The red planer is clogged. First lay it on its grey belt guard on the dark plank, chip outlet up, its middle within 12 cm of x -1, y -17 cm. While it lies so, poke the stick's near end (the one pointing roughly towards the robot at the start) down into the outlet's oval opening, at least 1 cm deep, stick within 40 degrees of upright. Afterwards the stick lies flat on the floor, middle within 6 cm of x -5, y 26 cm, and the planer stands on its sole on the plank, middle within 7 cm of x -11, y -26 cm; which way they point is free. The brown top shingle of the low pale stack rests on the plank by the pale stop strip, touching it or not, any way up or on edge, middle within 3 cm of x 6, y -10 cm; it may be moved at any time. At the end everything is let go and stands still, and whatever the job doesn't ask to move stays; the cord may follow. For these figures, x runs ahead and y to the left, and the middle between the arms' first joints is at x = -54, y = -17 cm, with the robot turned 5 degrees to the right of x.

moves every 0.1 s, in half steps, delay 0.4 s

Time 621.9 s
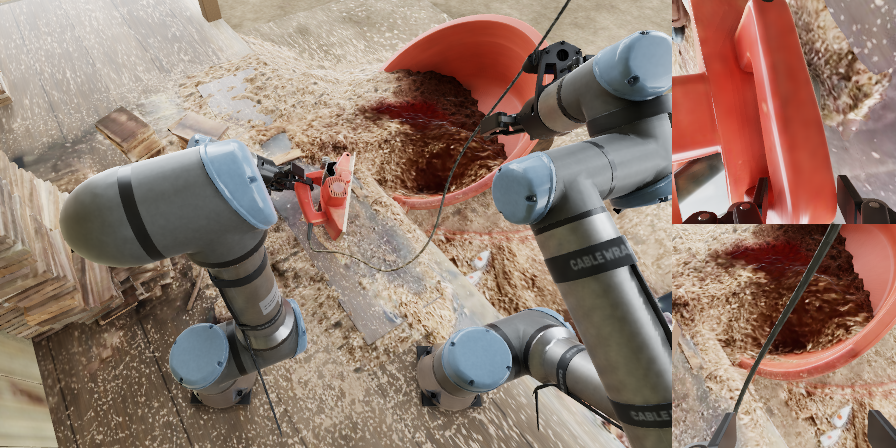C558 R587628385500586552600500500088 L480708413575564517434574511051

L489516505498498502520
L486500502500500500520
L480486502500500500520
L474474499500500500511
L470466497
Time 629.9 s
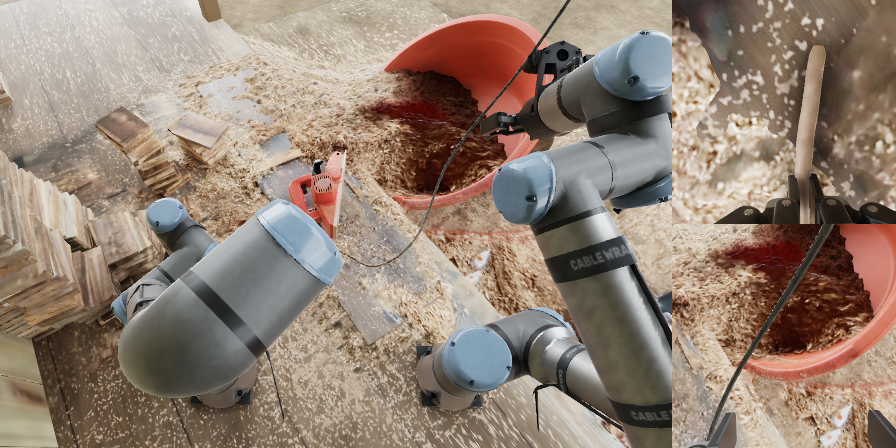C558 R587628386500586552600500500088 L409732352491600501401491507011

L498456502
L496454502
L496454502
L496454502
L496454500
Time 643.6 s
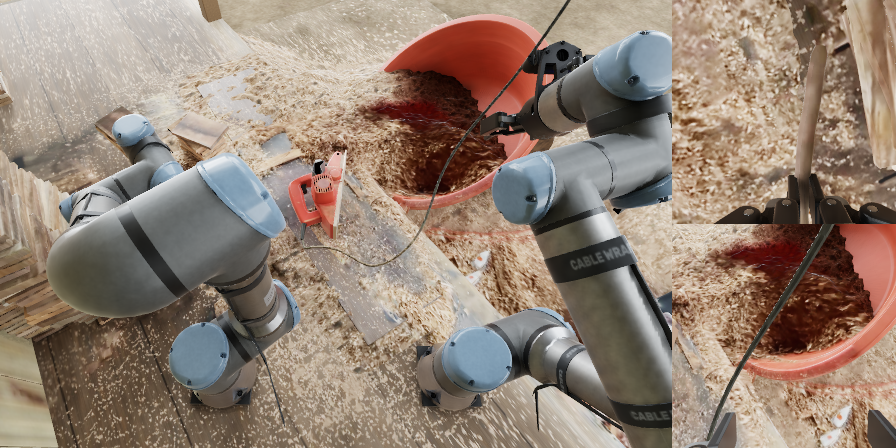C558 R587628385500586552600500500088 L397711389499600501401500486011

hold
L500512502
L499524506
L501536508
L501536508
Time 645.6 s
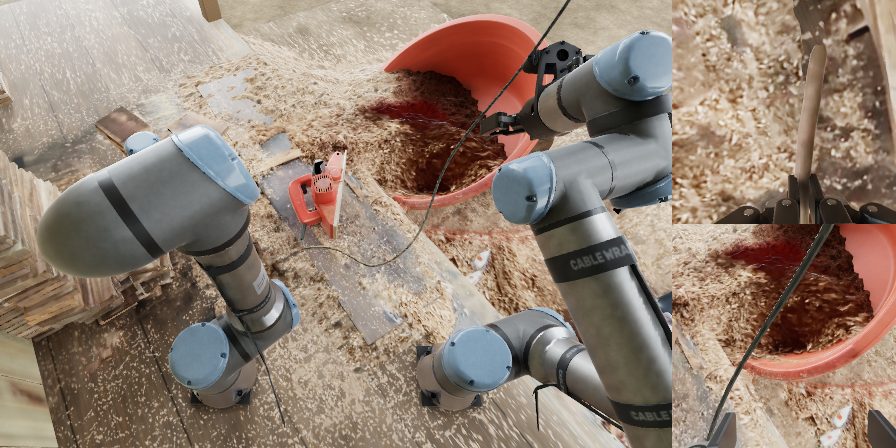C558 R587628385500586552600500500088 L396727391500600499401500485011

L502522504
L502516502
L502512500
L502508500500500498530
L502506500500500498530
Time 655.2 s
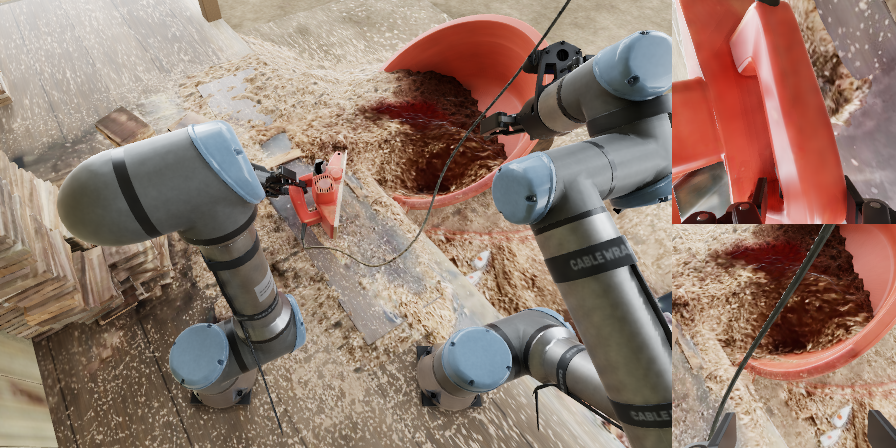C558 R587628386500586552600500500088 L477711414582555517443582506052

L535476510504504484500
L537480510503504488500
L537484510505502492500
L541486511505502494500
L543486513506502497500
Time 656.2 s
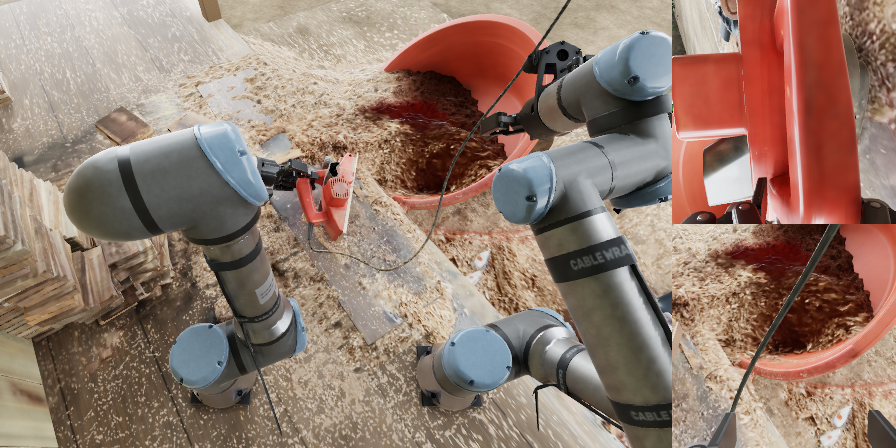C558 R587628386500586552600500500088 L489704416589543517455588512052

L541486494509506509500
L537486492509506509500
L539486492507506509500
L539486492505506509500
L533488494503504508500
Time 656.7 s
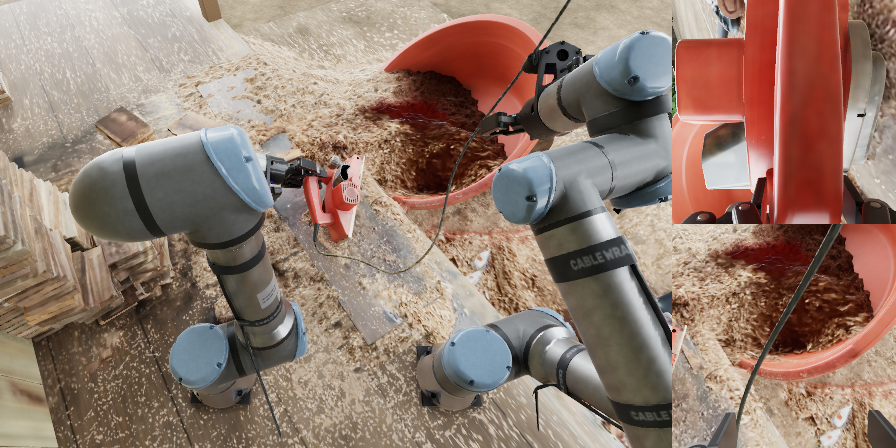C558 R587628386500586552600500500088 L495702416587545517452586517052

L533490494499504506500
L533490496498504502500
L533490496496502504500
L530490497495502508500
L528490497497500512500
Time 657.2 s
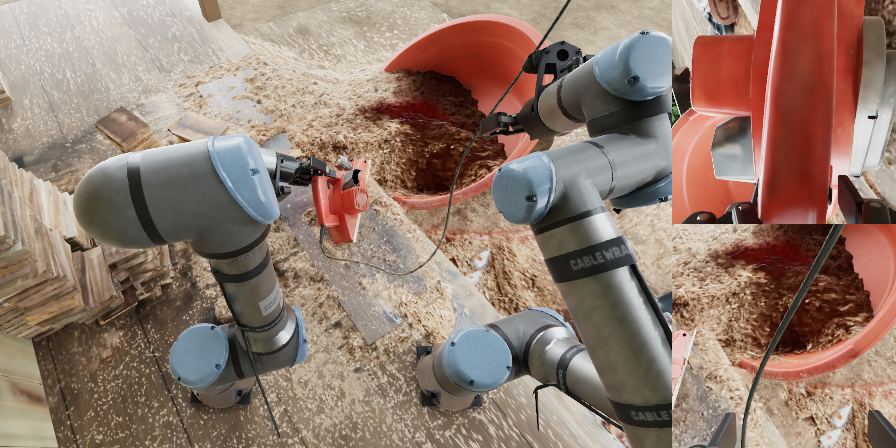C558 R587628386500586552600500500088 L501700415586548516449584520052

L524492499498500516500
L522492498500498522500
L522494500499498524500
L522494500499496530500
L524494501498496536500
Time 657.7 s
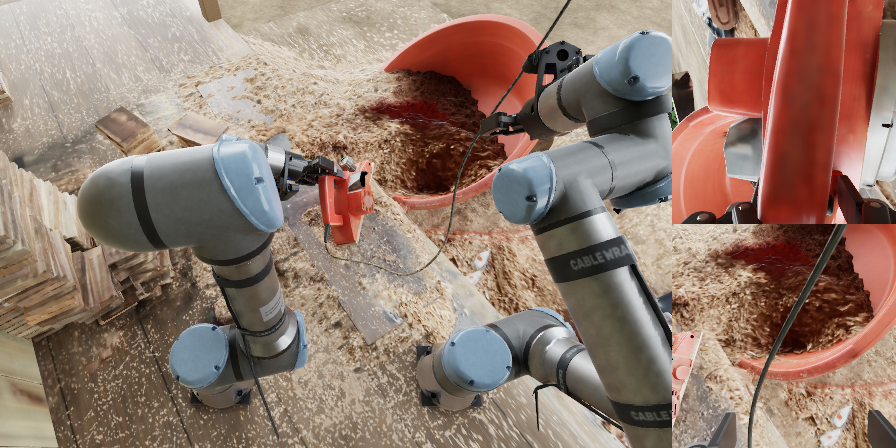C558 R587628386500586552600500500088 L505699414584552514446582518052

L526496501499496542500
L528498501499496546500
L528498501500496550500
L528498501502496553500
L528496501506498557500
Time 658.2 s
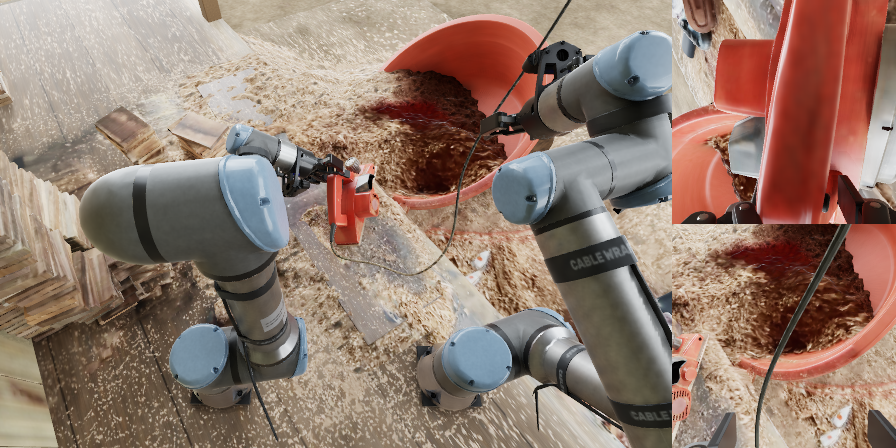C558 R587628386500586552600500500088 L509699414576563514435574517052

L528494501510498559500
L530492501512498558500
L534488500512498556500
L530488501511500545500
L526486501509500531500
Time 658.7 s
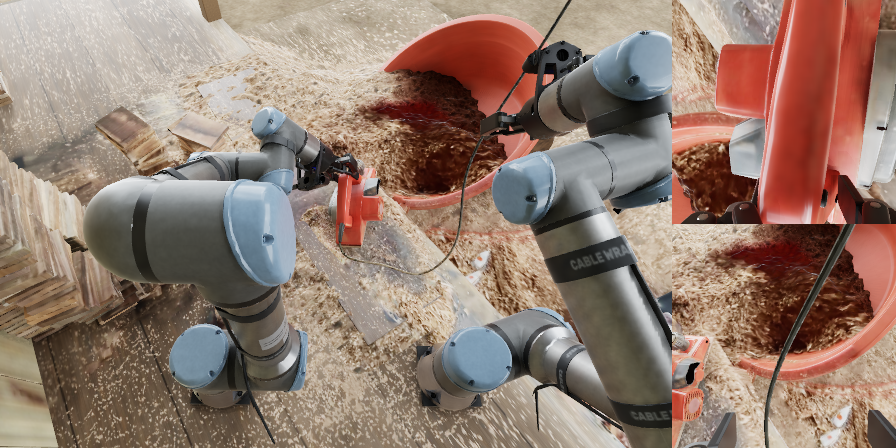C558 R587628386500586552600500500088 L514699413556581515417554516052

L516492500504500519500
L508482501503500510500
L502472500
L498462502
L498456502
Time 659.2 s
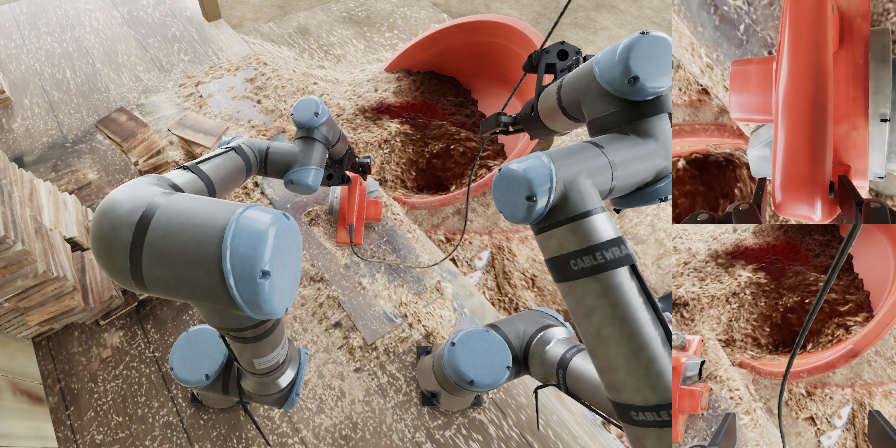C558 R587628386500586552600500500088 L518698413535592520407532518052

L496454502
L494452501
L494450501
L492452503
L492452503
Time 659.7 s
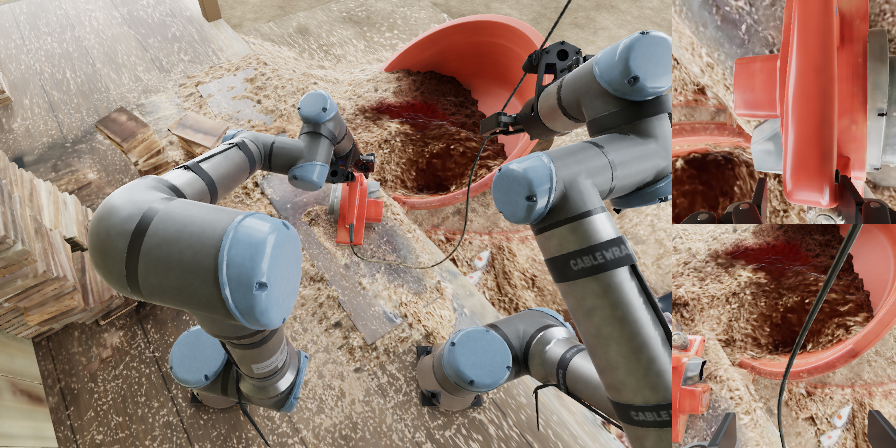C558 R587628386500586552600500500088 L518694413533592520406530518052

L492450503
L492450501
L494452501
L496464502
L498474502
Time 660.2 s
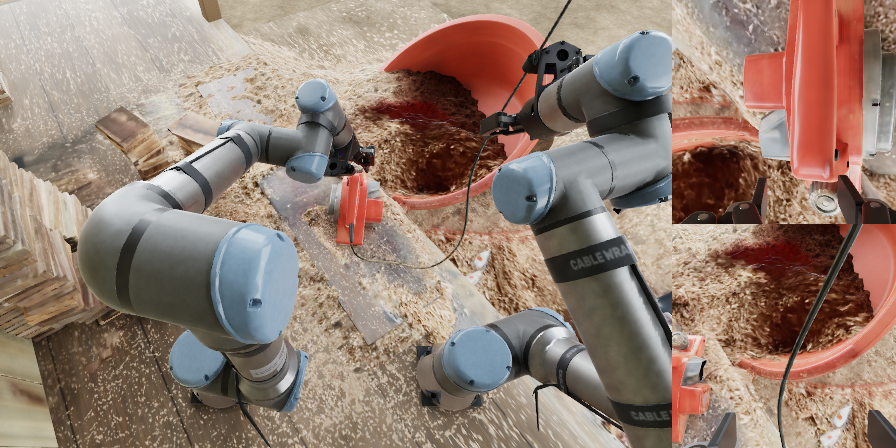C558 R587628386500586552600500500088 L517687413533592520406530518052

L498484502
L498490502
L498492502
L498494502
L498496502
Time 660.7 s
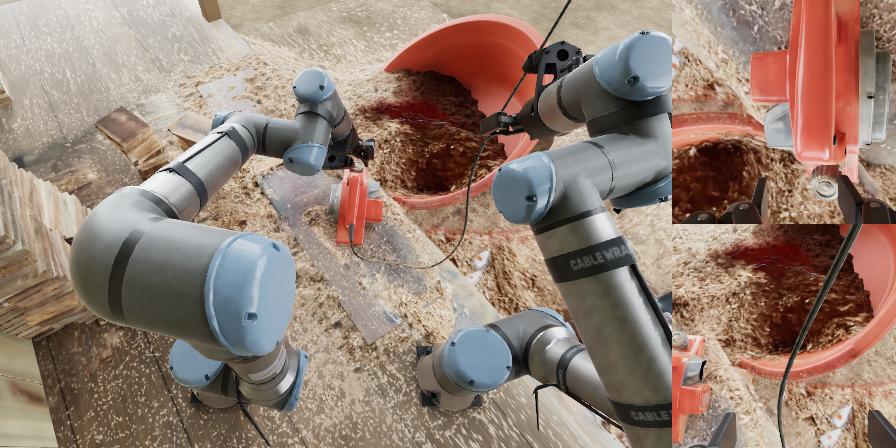C558 R587628386500586552600500500088 L517682413533592520406530518052

L500498502
hold
hold
hold
hold
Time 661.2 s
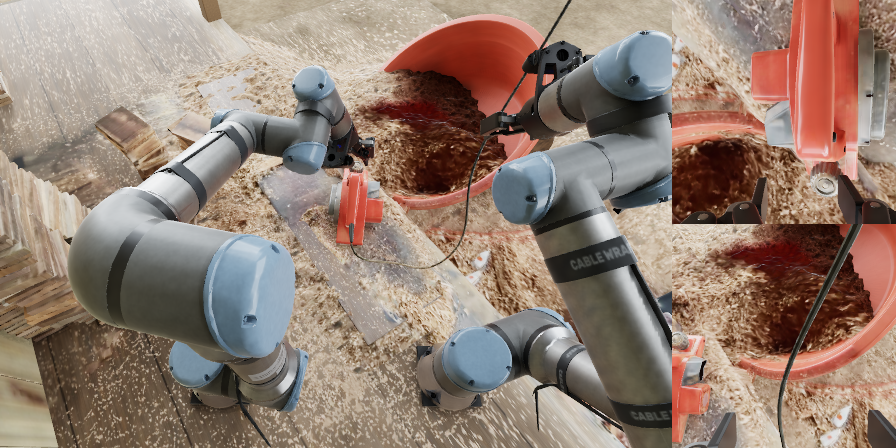C558 R587628386500586552600500500088 L516681413533592520406529518052

L495504506502500502500
L482510518506504505500
L461520540513508511500
L434534565522512519500
L404546588531518530500
L373558607538522538500
L344562620543524549500
L317564625546526557500
L293564624547528566500
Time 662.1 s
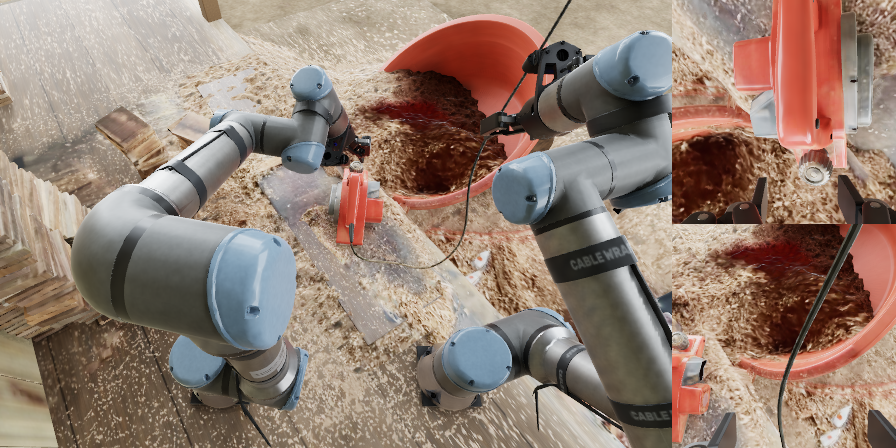C558 R587628386500586552600500500088 L509684420528592527405521525052

L274560618544528573500
L257554604539526581500
L309538573529518564500
L302532559525514567500
L298526542520512571500
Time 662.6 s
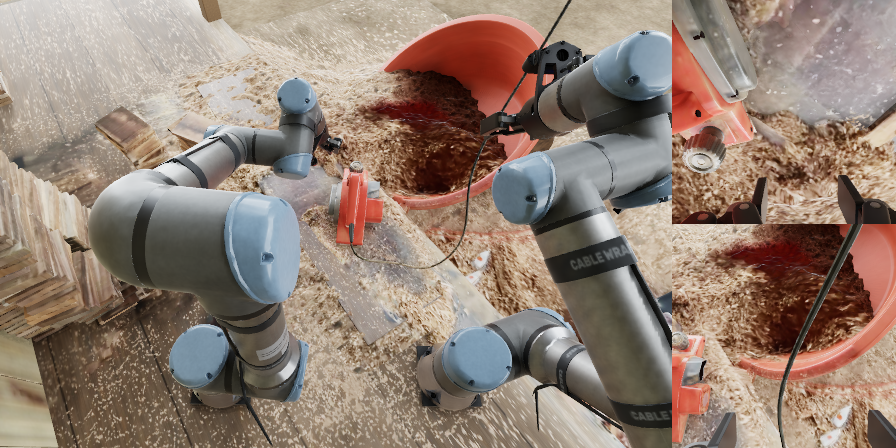C558 R587628386500586552600500500088 L482693439505588547409485539052

L281522530518510576500
L273518515513508582500
L277512497507504581500
L291506481502502577500
L312502469498498568500
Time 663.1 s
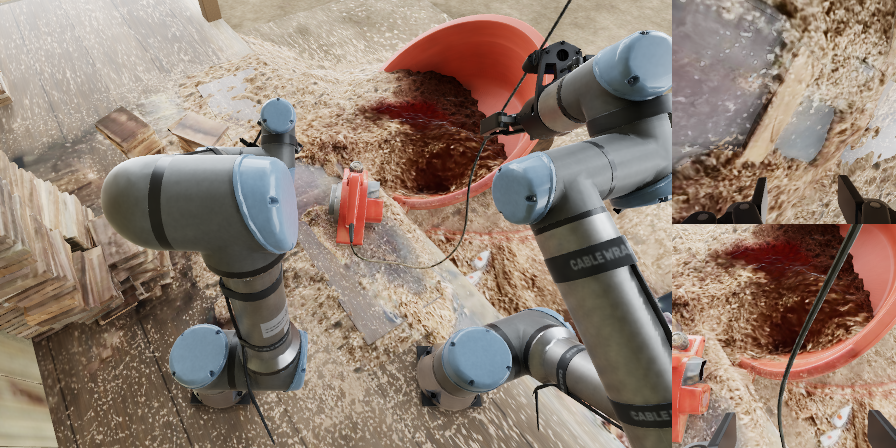C558 R587628386500586552600500500088 L454698449482579559423451542052

L341500464495496560500
L373500464495496548500
L409500470496496534500
L442500477496498522500
L467502486497498512500
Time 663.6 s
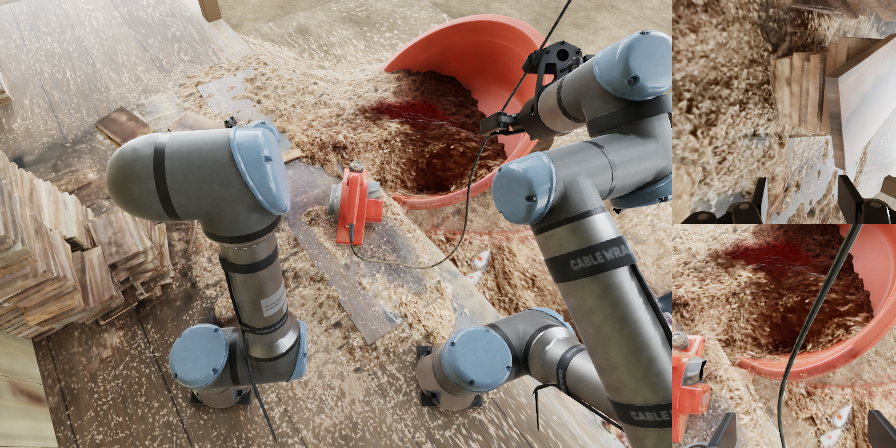C558 R587628386500586552600500500088 L423698448454564562449424541052

L483502490497500506500
L491504493
L494504495
L498504496
hold
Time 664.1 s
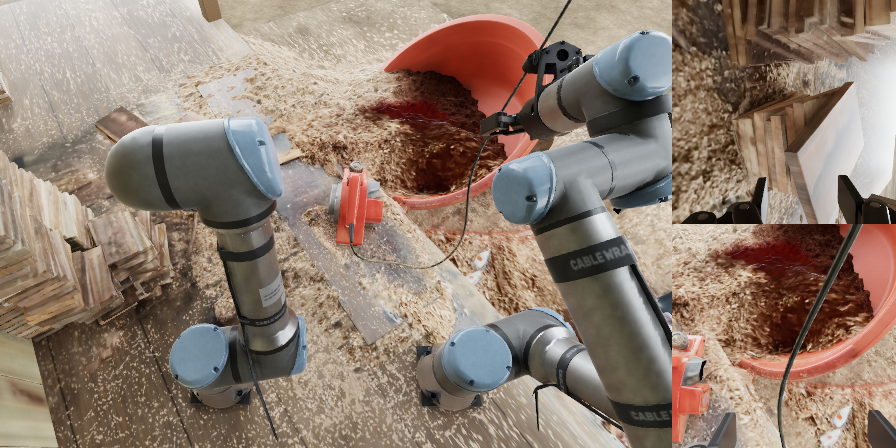C558 R587628386500586552600500500088 L412698445444558560460418542052

hold
hold
hold
hold
hold
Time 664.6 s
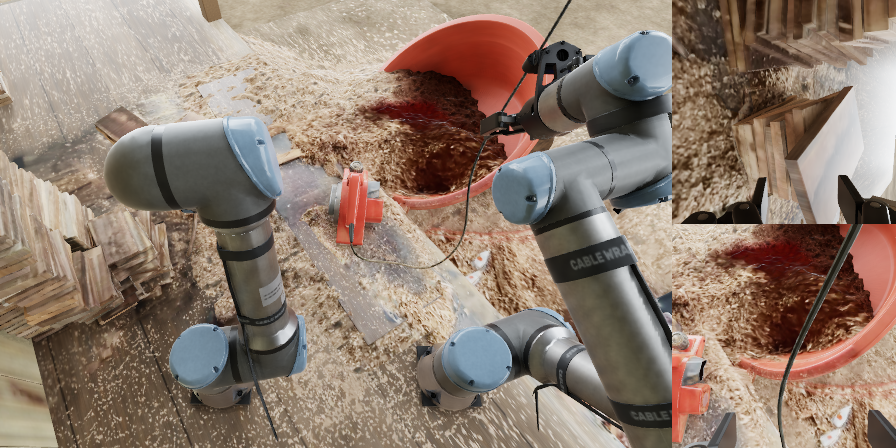C558 R587628386500586552600500500088 L411698444444558560461418542052

L493506507
L484512514
L477518522
L477514522
L477516524502502502500
L475518523
L473522525
L477518522
L478516520
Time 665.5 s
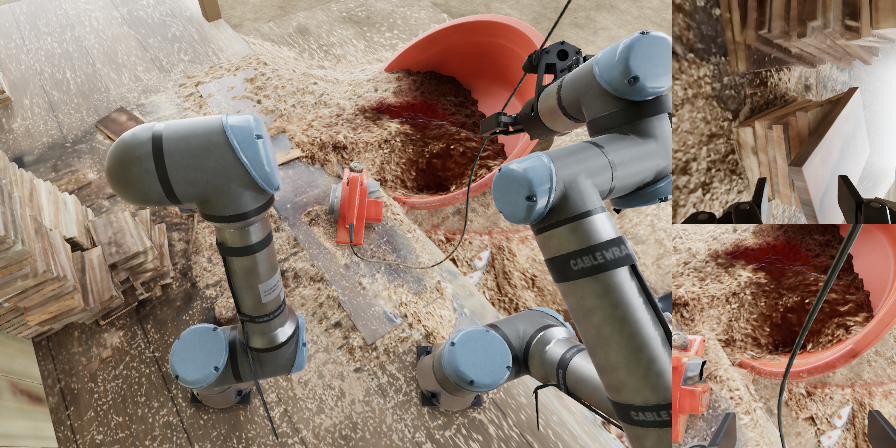C558 R587628386500586552600500500088 L409701446444558560461418542052

L480514520
L482512516
L484510514
L489504511500500500460
L493498507500500500460
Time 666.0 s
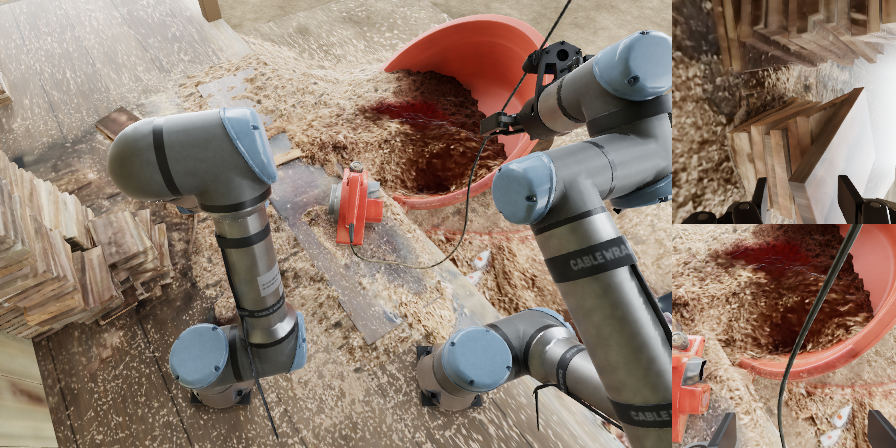C558 R587628386500586552600500500088 L406704449444557560461418542052

L495490506500500500460
L496486504
L498482502500500500460
L500482498498502500466
L500470500504502504466
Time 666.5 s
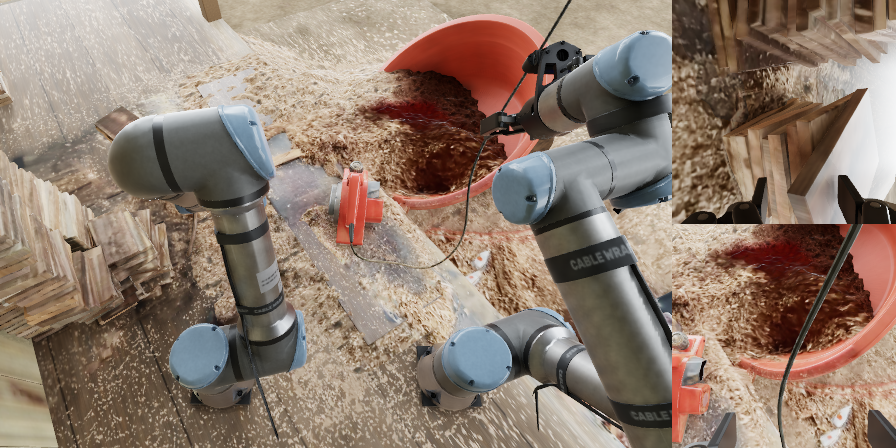C558 R587628386500586552600500500088 L404705451444557560461418542043

L498460500509500509466
L498454500515500514468
L498458500515500514469
L500456500516500516471
L500456500516500516475
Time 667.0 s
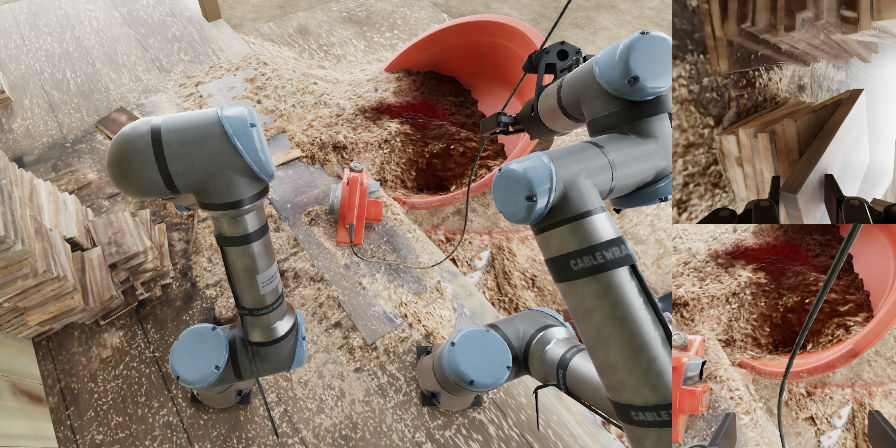C558 R587628386500586552600500500088 L404702451444556561462417542032

L500454500518500516476
L500458500517500514478
L500458500516500516480
L500456500518500516482
L500454500518500518483
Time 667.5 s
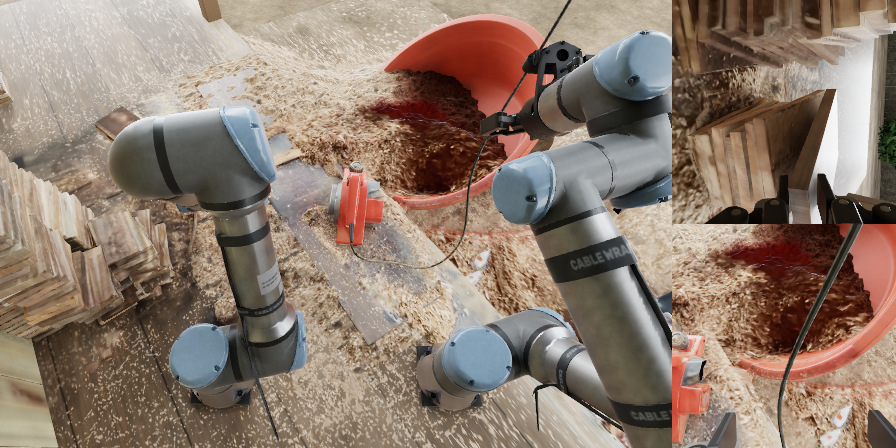C558 R587628386500586552600500500088 L404695451440546565469411534021

L500458500516500516485
L498468500513500511486
L498476502509500507487
L498486502506500505487
L500492502
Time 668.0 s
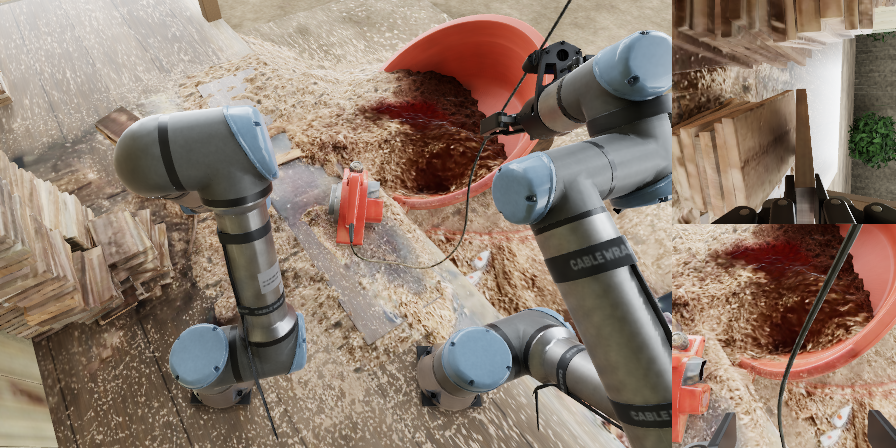C558 R587628386500586552600500500088 L404688451437534570477406526014

L500494502
L500496500
L500496500
hold
hold
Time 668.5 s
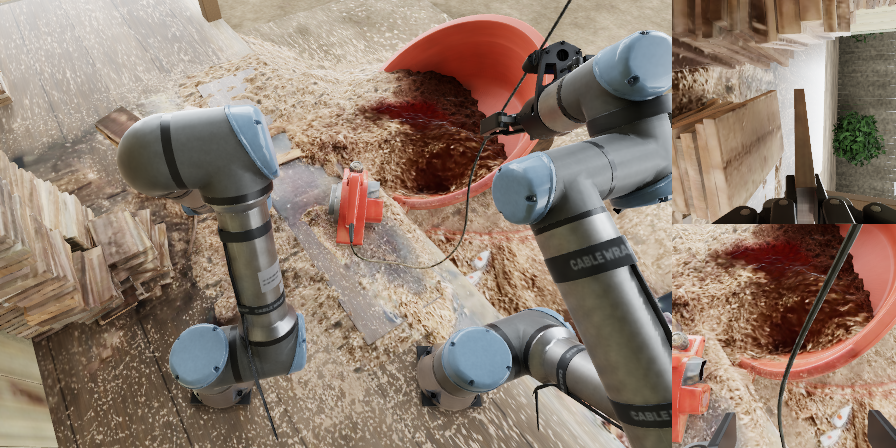C558 R587628386500586552600500500088 L404686451436531571480405523014

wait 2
L511500495498502498490
L523500492498506496490
L534500488496508496490
L542502485497510494490
L544502481497512494490
L546502481497512494490
L547502479497512494490
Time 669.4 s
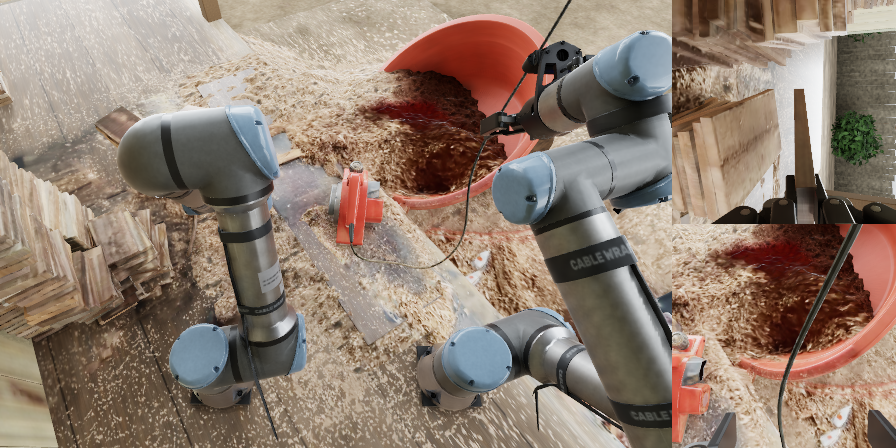C558 R587628386500586552600500500088 L405686451437531571479405523014

L540502482496510496490
L540504482498510496490
L542504483498510496490
L544504483498512496490
L546502481497512494490
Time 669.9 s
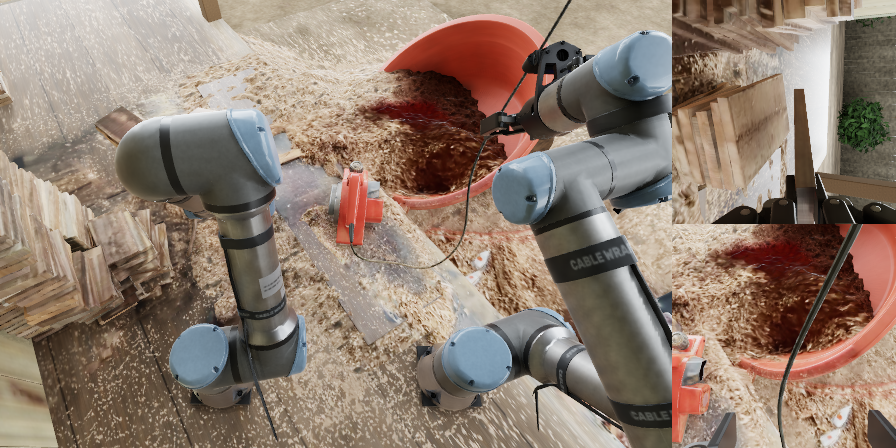C558 R587628386500586552600500500088 L412686448443534574478406526014

L546500481497512494490
L549502479497512494490
L549502479497512494490
L542502483496510496490
L542504483496510496490
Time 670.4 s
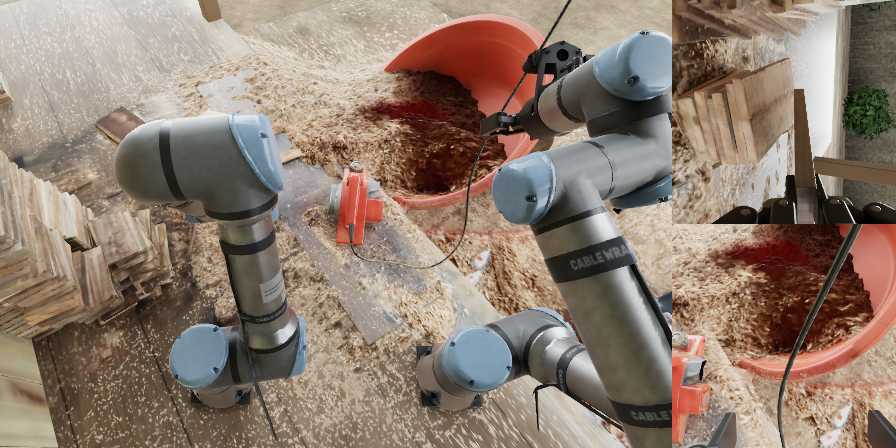C558 R587628386500586552600500500088 L418686446447536577477407528014

L542506483496510496490
L544506481497512494490
L546508481497512494490
L547508479497512494490
L547508479497512494490
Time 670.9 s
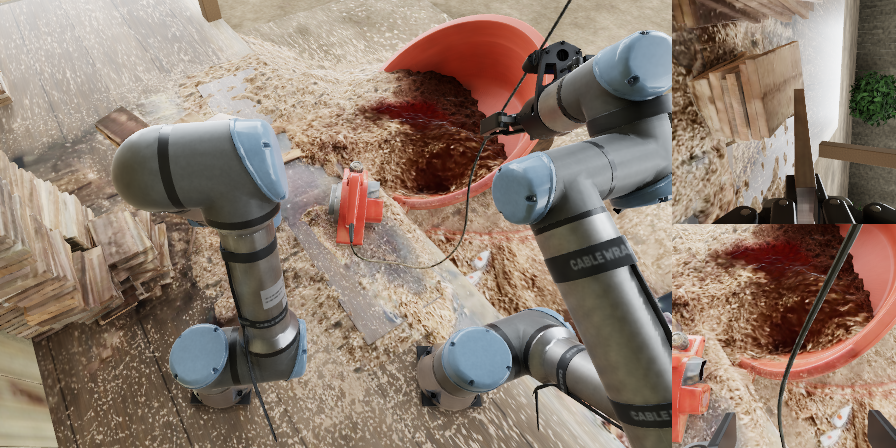C558 R587628386500586552600500500088 L425686443452538579477408531014

L549508479497512494490
L540506482498510496490
L540508482498510496490
L540510482498510496490
L542512481499512494490
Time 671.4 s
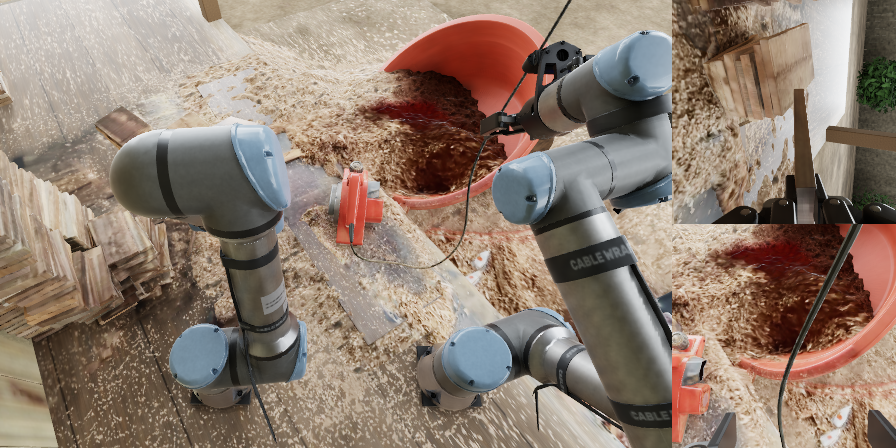C558 R587628386500586552600500500088 L432687440459541582476409533014

L544512481497512494490
L546514481497512494490
L546514481497512494490
L547514479497512494490
L538512482498510496490
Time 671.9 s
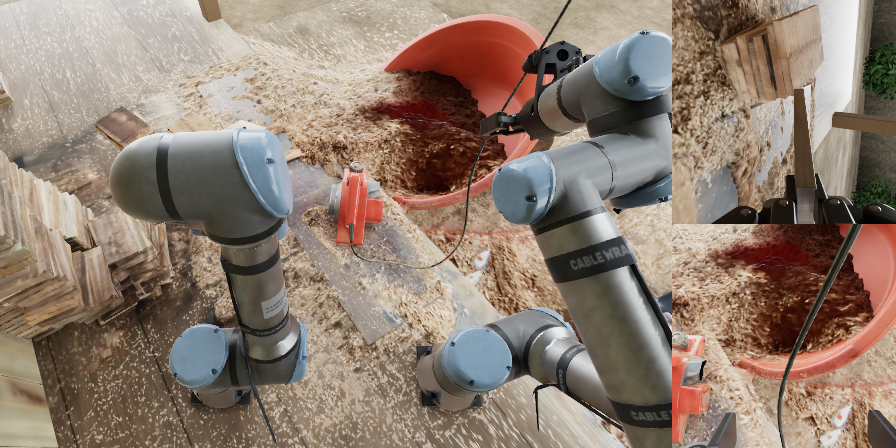C558 R587628386500586552600500500088 L437688438464542583476410535014

L538514484498510496490
L538516484498510496490
L540518482498510496490
L542520483496510496490
L542522481496510496490
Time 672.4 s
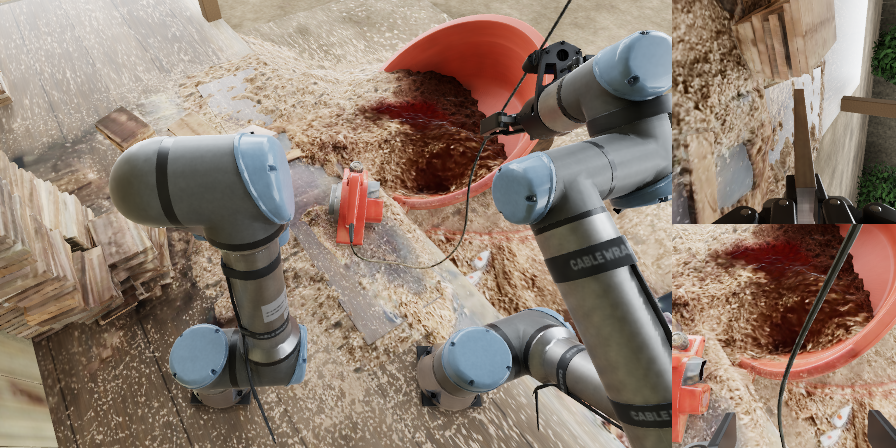C558 R587628386500586552600500500088 L444690435470544585475411538014

L544524481497510494490
L544524481497510494490
L536520484496508496490
L534520484496508496490
L534522484498510496490
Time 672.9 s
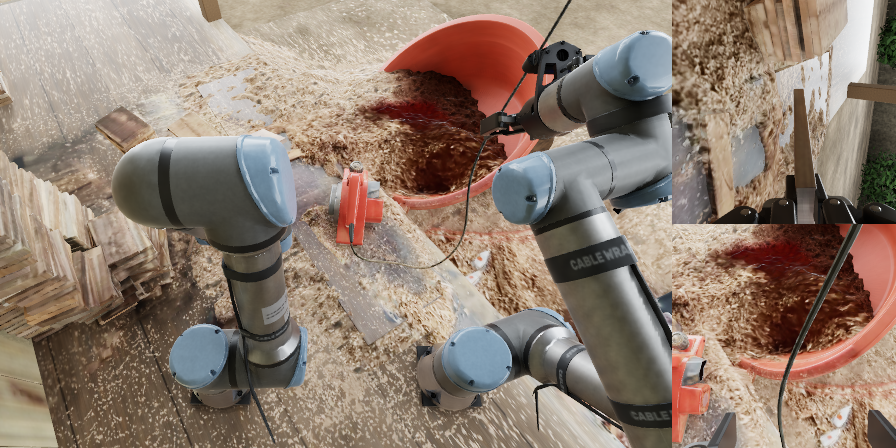C558 R587628386500586552600500500088 L450692433475546585475412540014

L536524484498510496490
L540526482498510496490
L540528482496510496490
L542528483497510494490
L542528481497510494490
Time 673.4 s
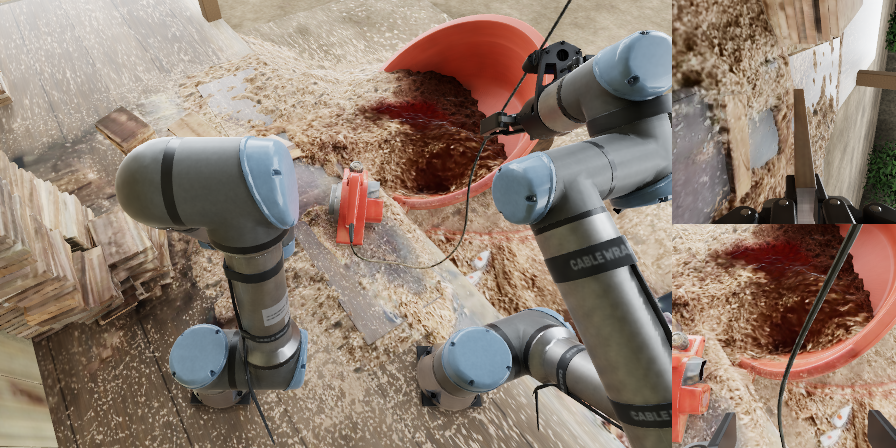C558 R587628386500586552600500500088 L455695431480547586475413542014

L536524484496510496490
L536524484496510496490
L536526484498510496490
L538526482498510496490
L540528482498510496490
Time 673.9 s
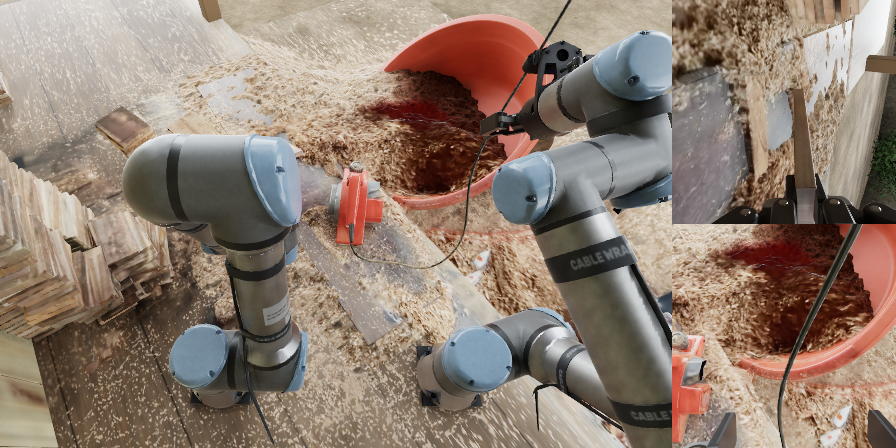C558 R587628386500586552600500500088 L462699428486549586475414545014

L540528480496510496490
L540528480496510496490
L540528480497510494490
L536524484496508496490
L525528489498506496490
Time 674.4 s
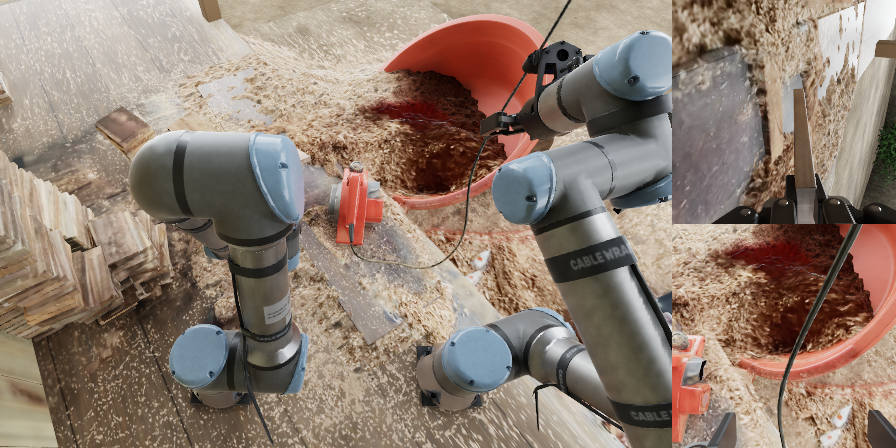C558 R587628386500586552600500500088 L467702426491549587476415546014

L517530492
L509532495
L504532496
L505532492496502502514
L505532489491504505512
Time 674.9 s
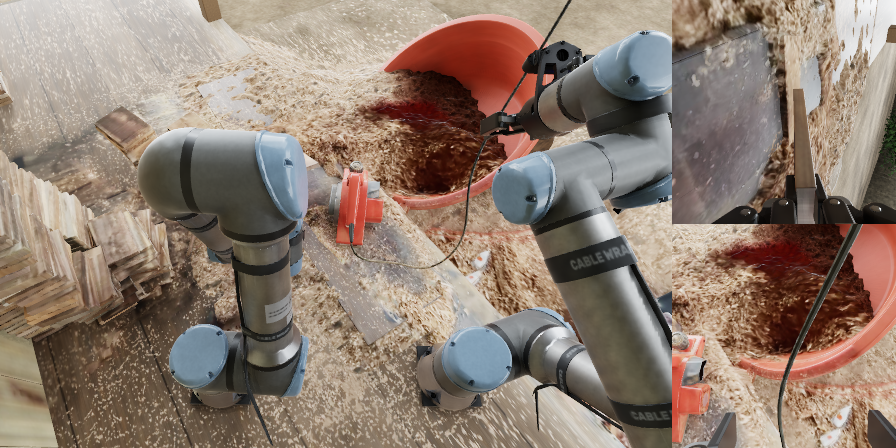C558 R587628386500586552600500500088 L472706424496550586476416548014

L508536483487506509512
L508540479485506512512
L508538481485506512511
L508540481484506514513
L508542481482506516515
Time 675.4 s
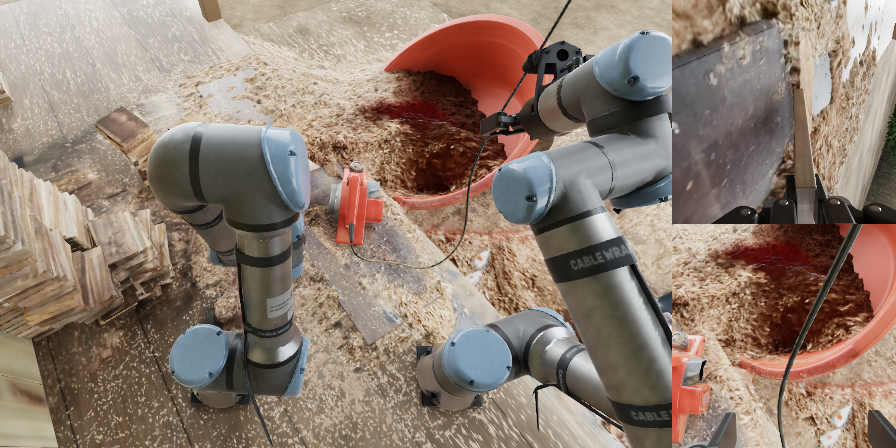C558 R587628386500586552600500500088 L472710423497552585477416550014

L506536483484504514515
L506538485484506514515
L506538487484506514508
L503538488484506514500
L503538490485506512500
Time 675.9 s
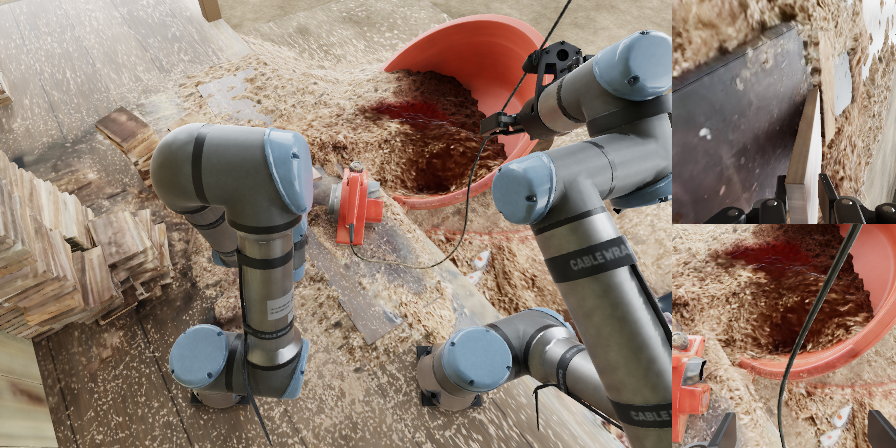C558 R587628386500586552600500500088 L474716421495558581485419557032

L504530482475504507500
L503524472463502504500
L504514462458502499500
L505508454454500497500
L505504454458500497500
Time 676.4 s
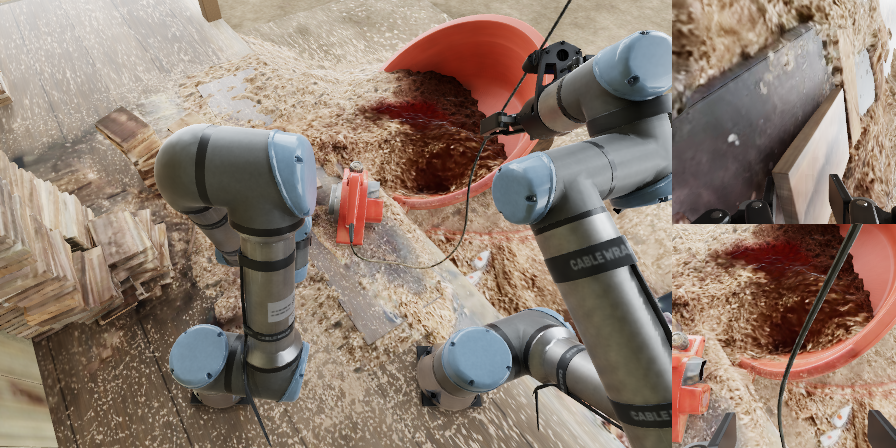C558 R587628386500586552600500500088 L474721419493564576492423564040

L503498454466500496500
L503490454474500497500
L503484454480500498500
L503482456484500498500
L502476462488500499530
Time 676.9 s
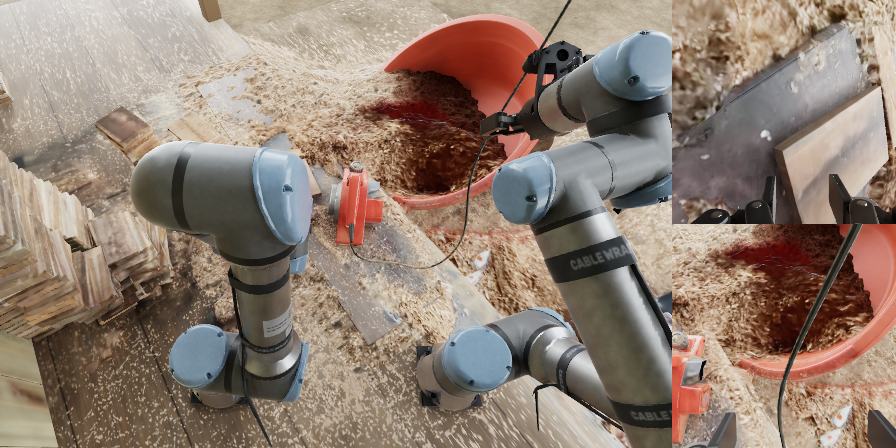C558 R587628386500586552600500500088 L475723413494579561493439579040

L500470468492500499530
L499464474496500500530
L498470482498500500530
L496468483498500500521
L496466483498500500505
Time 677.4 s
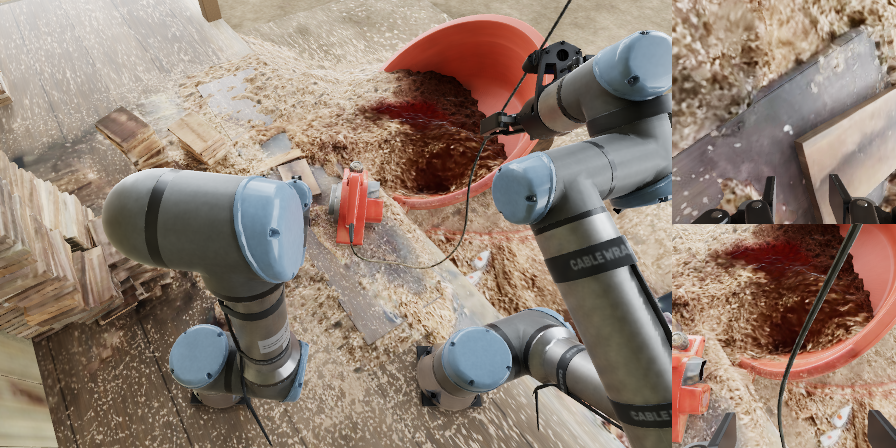C558 R587628386500586552600500500088 L475719407494584554492446584045

L496464483
L496470485
L495468487
L495466487
L495460487
